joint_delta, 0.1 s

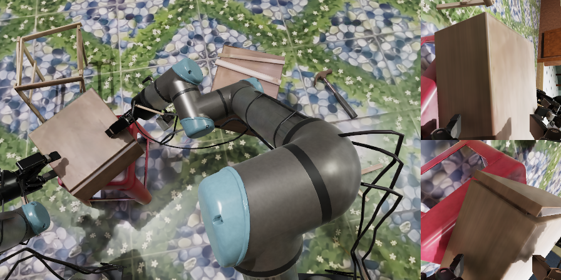R joints 114 -52 95 -141 -37 -30, 471 278 342, -26 76 -59, -74 24 63, 88. L joints 121 -76 151 -188 -144 157, 350 423 355, 62 -57 -54, 33 -43 84, 87. Camera 124 -25 1156, 36 2 -93, 3 -100 -1

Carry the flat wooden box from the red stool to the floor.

R504504499492499506500 L492507501483504488500
